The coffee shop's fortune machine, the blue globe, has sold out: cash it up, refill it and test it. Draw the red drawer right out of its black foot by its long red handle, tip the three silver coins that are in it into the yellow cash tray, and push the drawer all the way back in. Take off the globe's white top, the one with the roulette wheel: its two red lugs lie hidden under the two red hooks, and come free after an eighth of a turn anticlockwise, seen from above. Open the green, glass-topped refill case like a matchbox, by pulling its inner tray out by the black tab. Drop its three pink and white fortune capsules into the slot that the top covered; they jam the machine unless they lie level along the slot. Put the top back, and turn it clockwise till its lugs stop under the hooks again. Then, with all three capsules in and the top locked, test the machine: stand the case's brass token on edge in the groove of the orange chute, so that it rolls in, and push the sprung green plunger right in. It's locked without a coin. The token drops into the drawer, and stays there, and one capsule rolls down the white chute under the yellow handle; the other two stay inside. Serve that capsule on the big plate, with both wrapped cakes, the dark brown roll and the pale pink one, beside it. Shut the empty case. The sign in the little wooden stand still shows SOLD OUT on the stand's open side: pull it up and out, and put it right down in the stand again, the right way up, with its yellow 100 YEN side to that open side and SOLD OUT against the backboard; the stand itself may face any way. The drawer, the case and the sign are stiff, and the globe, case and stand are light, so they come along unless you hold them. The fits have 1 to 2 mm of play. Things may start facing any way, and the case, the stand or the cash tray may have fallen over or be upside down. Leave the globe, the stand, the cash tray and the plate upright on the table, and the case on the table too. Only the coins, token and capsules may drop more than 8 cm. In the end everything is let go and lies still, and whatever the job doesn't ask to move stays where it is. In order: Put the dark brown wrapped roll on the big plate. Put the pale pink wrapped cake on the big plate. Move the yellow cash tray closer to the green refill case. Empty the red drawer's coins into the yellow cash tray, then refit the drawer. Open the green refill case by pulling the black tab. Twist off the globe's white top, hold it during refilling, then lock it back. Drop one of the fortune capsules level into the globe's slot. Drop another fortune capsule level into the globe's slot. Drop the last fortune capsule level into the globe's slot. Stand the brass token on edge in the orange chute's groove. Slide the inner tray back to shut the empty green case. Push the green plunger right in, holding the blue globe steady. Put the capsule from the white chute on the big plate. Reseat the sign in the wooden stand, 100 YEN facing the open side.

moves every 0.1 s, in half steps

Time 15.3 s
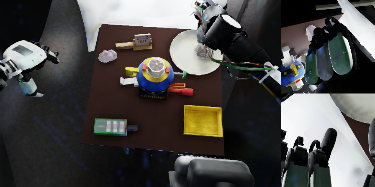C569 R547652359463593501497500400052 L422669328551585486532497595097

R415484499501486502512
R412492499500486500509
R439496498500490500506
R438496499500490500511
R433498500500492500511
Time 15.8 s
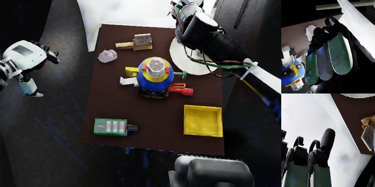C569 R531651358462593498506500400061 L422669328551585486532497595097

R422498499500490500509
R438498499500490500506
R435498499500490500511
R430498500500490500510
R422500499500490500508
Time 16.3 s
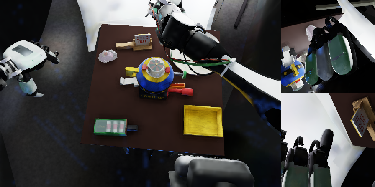C569 R517651359463593495512500401069 L422669328551585486532497595097

R438500496500492500506
R435500496500490500511
R428498499500490500511
R420500500500488500509
R438500496500490500506
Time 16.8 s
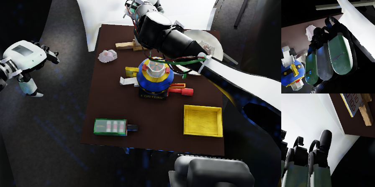C569 R502650359463593493520500402077 L422669328551585486532497595097

R434504494500490500506
R429510498500490500506
R420514500500488500505
R441510496500490500500
R444522494500488500500
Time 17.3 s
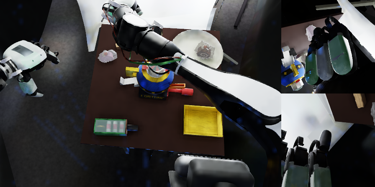C569 R487652358463592490527501404079 L422669328551585486532497595097

R442540495500488500500
R443550497499488498500
R452554495499488498500
R457550494500490500500
R469544497500492500500
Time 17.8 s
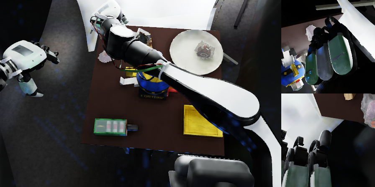C569 R478663358464593487535501406079 L422669328551585486532497595097

R478536498500494500500
R486522498
R489518499500496500500
R490518500
R492518499499496498500
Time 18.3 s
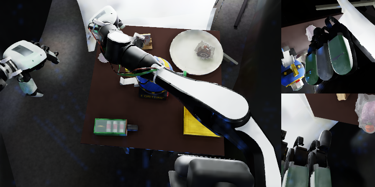C569 R475669358465593486538501407079 L422669328551585486532497595097

R493518498
R490516498
R490516498500498500500
R490514498
R494508499
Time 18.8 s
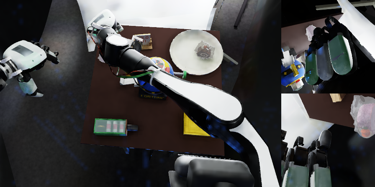C569 R474672358465593485539500408079 L422669328551585486532497595097

R497502500
hold
hold
R493518501
R487536500
R483546495
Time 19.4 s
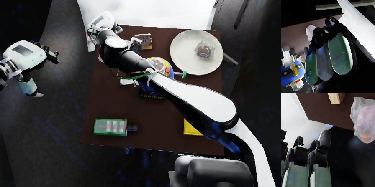C569 R473676359465593486539501408079 L422669328551585486532497595097

R481544489
R480538491
R481534492
R488520494500498500460
R493508495500498500460
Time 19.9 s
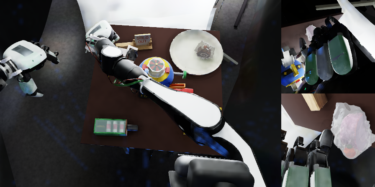C569 R470684357466593485539500408063 L422669328551585486532497595097

R496500498500498500460
R500500500500500500460
R500500500500500500469
R500500500500500500482
R500500500500500500493
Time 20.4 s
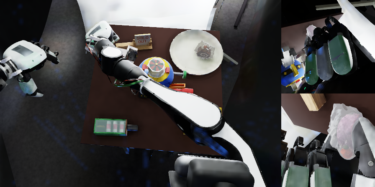C569 R469684357466593485540500408019 L422669328551585486532497595097

R500498500500500500494
R500498500500500500494
R503470500
R504442502
R523416507501510502490
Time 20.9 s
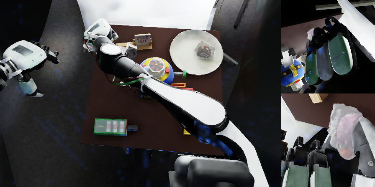C569 R469678356466593484540499408019 L422669328551585486532497595097

R544406513501520502490
R575408517500530500490
R593412517500536500490
R609422520502540499490
R613430519500540500490
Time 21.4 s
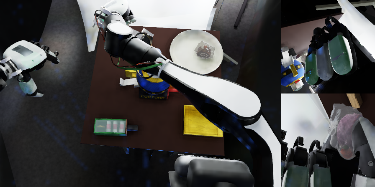C569 R486658359463593494515500401019 L422669328551585486532497595097

R603454517500534500490
R595472516500530500490
R588482514500528500490
R557490508500518500490
R557498508500516500490
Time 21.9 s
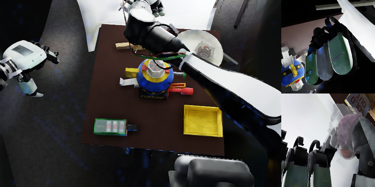C569 R505652362462593502493500400019 L422669328551585486532497595097

R567502510500520500490
R578506511500524500490
R562504510500518497490
R560514508500518497490
R563528508500522500490
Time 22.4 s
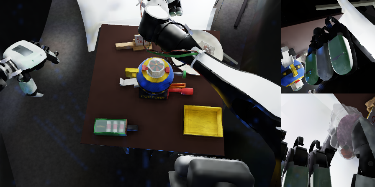C569 R517654364463592509479501402019 L422669328551585486532497595097

R573536508500526500490
R556526506499518498490
R553530506497518497490
R552542507499522498490
R555554507500524500490
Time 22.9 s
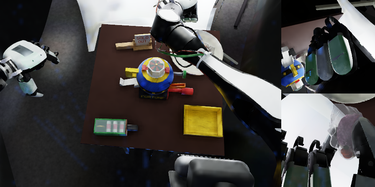C569 R530662366464592515461501408019 L422669328551585486532497595097

R538540503499516498490
R532536502497512497490
R529534505500514500490
R528536506500514500490
R527534501499512498490
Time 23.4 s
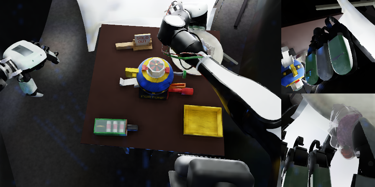C569 R539671367467593519450500414019 L422669328551585486532497595097

R516520500499508498490
R510516502500504500490
R508516504500504500490
R510514502500506500490
R510514500
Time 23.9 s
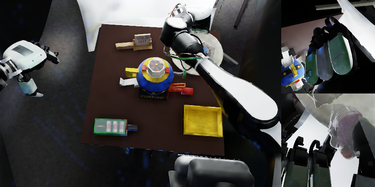C569 R542675367468593521445500416019 L422669328551585486532497595097

R507512499500504500490
R508512501500504500490
R508514501500504500490
R506508501
R502504499
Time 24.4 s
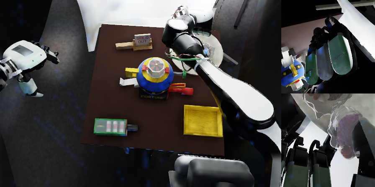C569 R544678367469593522443500418019 L422669328551585486532497595097

hold
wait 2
R498510501
R500522500
R500528500
R499528498
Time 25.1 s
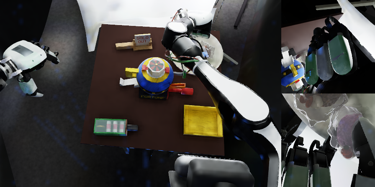C569 R544682368469592522443500418019 L422669328551585486532497595097

R499516498499500498524
R497506500499500498524
R498500501500500500516
R498500501500500500511
R500500500500500500508
